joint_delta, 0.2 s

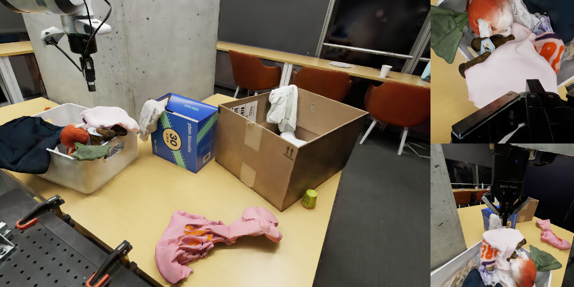R joints 23 31 5 -90 -3 120 56, 614 317 320, -1 0 -100, 46 89 0, 3. Camera 169 -445 612, 73 43 -52, 54 -84 7

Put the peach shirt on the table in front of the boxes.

R500514499495496524501541
